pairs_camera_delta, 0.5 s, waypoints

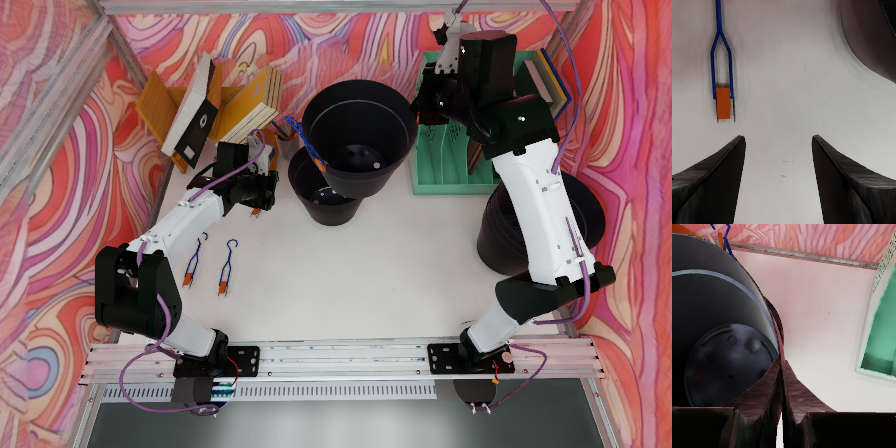R 156 -236 639, -31 -54 78, 95 -16 26, 1. L -194 -72 876, 24 -17 96, 94 28 -18, 48. Camera 849, -1 -50 -86

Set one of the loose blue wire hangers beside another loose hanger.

R: position x=-51 y=-31 z=+29 rotation rx=+1.1 ry=-3.6 rz=-1.1 grip=-1 | L: position x=-38 y=-50 z=+57 rotation rx=-1.2 ry=-1.8 rz=-1.1 grip=+1
